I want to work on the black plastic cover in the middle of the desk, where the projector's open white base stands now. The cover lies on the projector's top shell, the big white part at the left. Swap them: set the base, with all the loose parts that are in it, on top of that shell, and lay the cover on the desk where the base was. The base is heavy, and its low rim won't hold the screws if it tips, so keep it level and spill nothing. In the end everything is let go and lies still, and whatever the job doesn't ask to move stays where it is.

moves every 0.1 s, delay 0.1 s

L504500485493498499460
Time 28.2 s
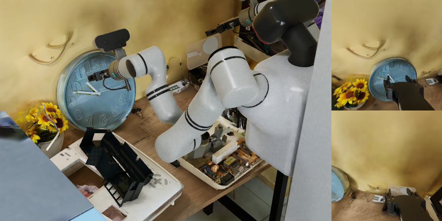C537 R539727654440558555568501574064e615715580 L450726585459557572587499550065e507715496

L507501470487495498460
L505498475489496500471
L505499475488497500490e474487495
L507500469486496499500e467482496
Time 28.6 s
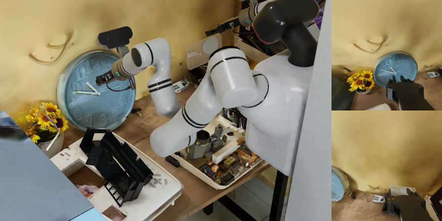C537 R539727654440558555568501574064e615715580 L453727576457568560584504554025e504712498

L502498473488497500500
L504498474488496500500
L507499469486495499500
L505498476489496499500e477481501
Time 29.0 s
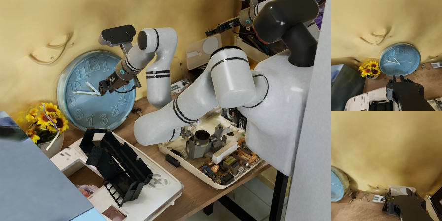C537 R539727654440558555568501574064e615715580 L455728564455578544581514558024e494706499

L505498475489496499500e475479499
L505499466485496500500
L504498474488497500500
L503497474488497500500e461452485
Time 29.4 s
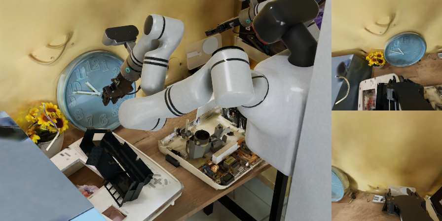C537 R539727654440558555568501574064e615715580 L459728551455586525577523560024e484695499

L505498466485496499500
L500496471487498500500
L502497474488497500500
L506499468486495499500
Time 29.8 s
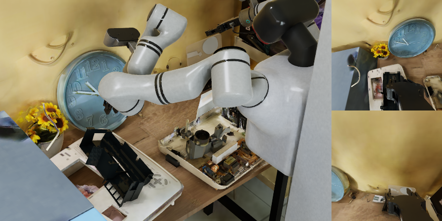C537 R539727654440558555568501574064e615715580 L461728541456589509574531559024e474682496

L503497474489497499500
L503498474488497499500
L505501469486495499500e495475504
L504500476489496499500
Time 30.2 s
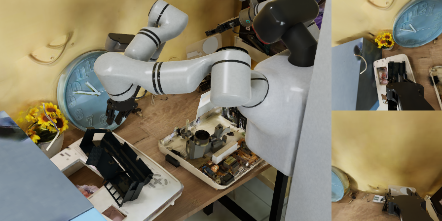C537 R539727654440558555568501574064e615715580 L463728529458590489572541557024e471672496

L501503482495498500500
L501508483e496491487
L500509483e495487484
L498506487
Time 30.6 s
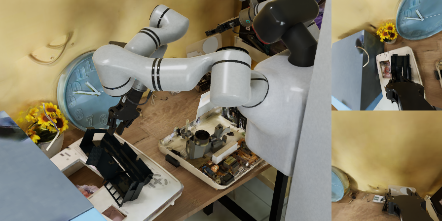C537 R539727654440558555568501574064e615715580 L464730521458589482570544556024e470667494

L499505489
L500505490
L500504492e497483493
L499504493e497478494
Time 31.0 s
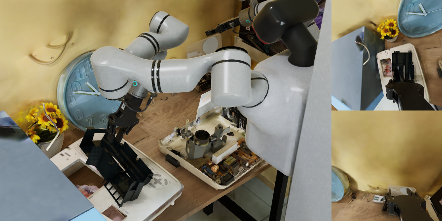C537 R539727654440558555568501574064e615715580 L464733517459589482570544556024e469665490

L498501494
L499502494
L500502495e500488498
L499501497e500488500
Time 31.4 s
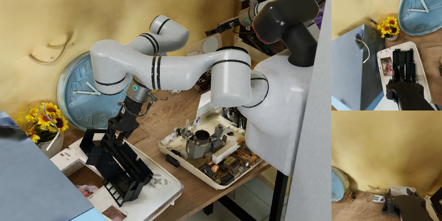C537 R539727654440558555568501574064e615715580 L464734515458589481570544556024e468660488

L498499500
hold
hold
L495510496499500500500
L489520492498500501500
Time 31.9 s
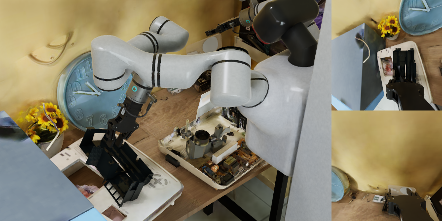C537 R539727654440558555568501574064e615715580 L463734514458589482570545556024e468658487

L489524491
L491523494
L493519495
L494516495
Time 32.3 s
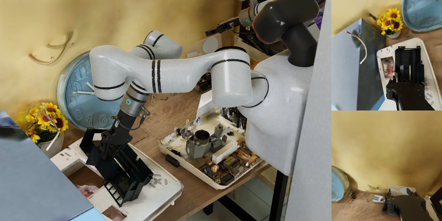C537 R539727654440558555568501574064e615715580 L459743512457588480570546555024e468662484

L497509497500500500476
L499503499500500500476
L500501500500500499488
hold
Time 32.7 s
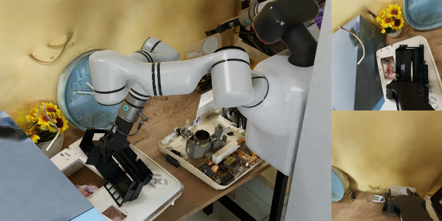C537 R539727654440558555568501574064e615715580 L458746511457588480570546555003e468664482

hold
hold
L503483503
L506465507
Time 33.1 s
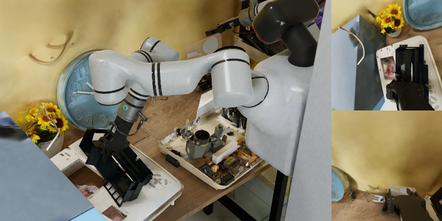C537 R539727654440558555568501574064e615715580 L458745511458589480570546555003e468663482

L501473507
L499491503
hold
hold
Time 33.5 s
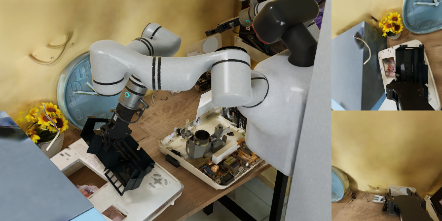C537 R539727654440558555568501574064e615715580 L459737512458589480570545555003e468659485

hold
L505500514500505501498
L511500528499511501498
L514501533499513500498
L513501532499513499498
L513501534499513500498
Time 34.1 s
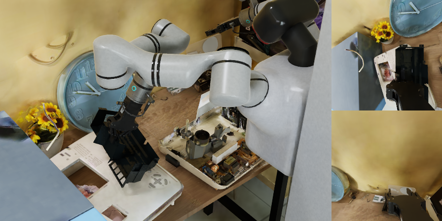C537 R539727654440558555568501574064e615715580 L463737522455588485577547544003e469660493

L513501532500512500498
L514502532500513500498e507496524
L514502533499513500498e508495525
L514500533499512499498
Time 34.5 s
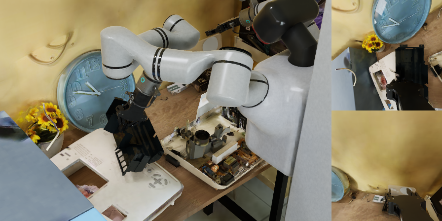C537 R539727654440558555568501574064e615715580 L468738535453588492583547529003e472660503

L514501532500512499498
L514502533500513500498
L514502531499513500498
L514501532499513500498
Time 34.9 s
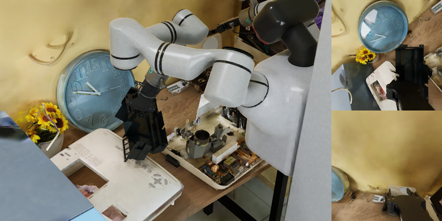C537 R539727654440558555568501574064e615715580 L473738548453588499587547513003e476660512

L514501534500513500498
L514501532500512500498
L514501531499512500498
L514501533499513500498
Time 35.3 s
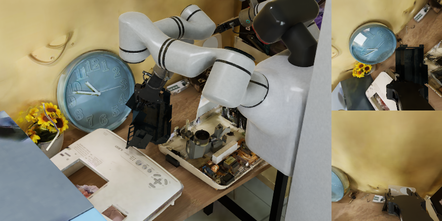C537 R539727654440558555568501574064e615715580 L479738560453588507588547496003e480660519

L514501531500512500498
L514502531500512500498
L515502533499513500498
L514501531500512500498
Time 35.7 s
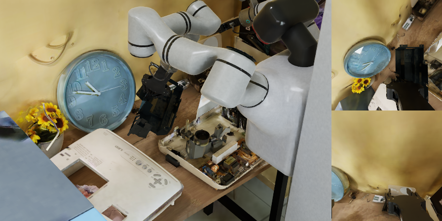C537 R539727654440558555568501574064e615715580 L484739573455588514586547480003e485660525

L514501531500512500498e512506512
L514502533499513500498e514506512
L515502531500511499498
L516501532500512499498
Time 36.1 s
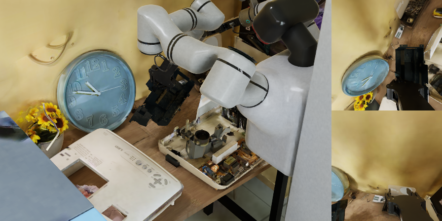C537 R539727654440558555568501574064e615715580 L489739586458589520581547464003e490661530

L516501534499513499498
L516501531500512499498
L516504530500513500498
L516507532499514500498
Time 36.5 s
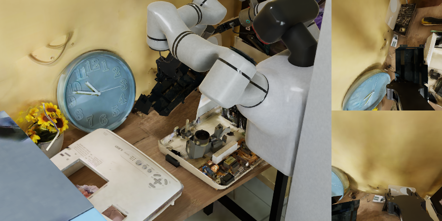C537 R539727654440558555568501574064e615715580 L495740599463589527573546449003e496661534

L513506525499511499498
L511516518500508499498
L510527516500507500498
L509530513499506500498
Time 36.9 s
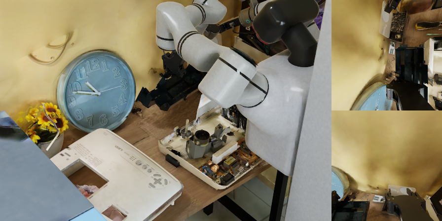C537 R539727654440558555568501574064e615715580 L499744608467589531565545439003e501664537

L507531507499504499498
L504531502500503500498
L503529499
L502523500500502500498
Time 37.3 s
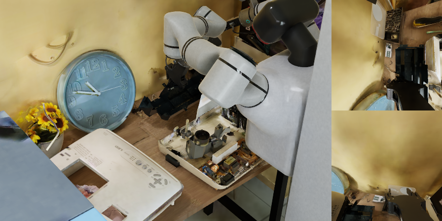C537 R539727654440558555568501574064e615715580 L501756611469589533561545435003e505670538

L502516500
L501514499
L501512500
L501511499
